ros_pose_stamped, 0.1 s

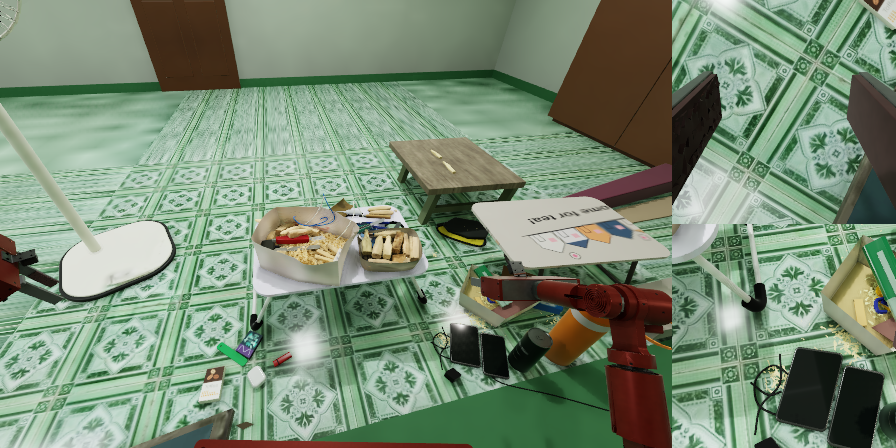R 593 -404 151, 71 1 -71, 2 -100 1, 94. L 508 639 203, 23 -19 -96, -74 -68 -4, 52. Base. Camera 106 -1 737, 77 1 -64, 1 -100 1
right_pose: {position: {x: 0.5931, y: -0.4042, z: 0.1513}, orientation: {x: -0.924, y: -0.011, z: -0.382, w: 0.001}}
right_gripper: {position: 0.0939}
left_pose: {position: {x: 0.5075, y: 0.6391, z: 0.2028}, orientation: {x: 0.904, y: -0.400, z: 0.142, w: 0.040}}
left_gripper: {position: 0.0516}
base: {forward: 0.0000, left: 0.0000, turn_left: 0.000}

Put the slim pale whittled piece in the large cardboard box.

right_pose: {position: {x: 0.5931, y: -0.4044, z: 0.1511}, orientation: {x: -0.924, y: -0.011, z: -0.383, w: 0.002}}
left_pose: {position: {x: 0.5075, y: 0.6391, z: 0.2028}, orientation: {x: 0.904, y: -0.400, z: 0.142, w: 0.039}}
left_gripper: {position: 0.0503}
base: {forward: 0.0088, left: 0.0015, turn_left: -0.020}
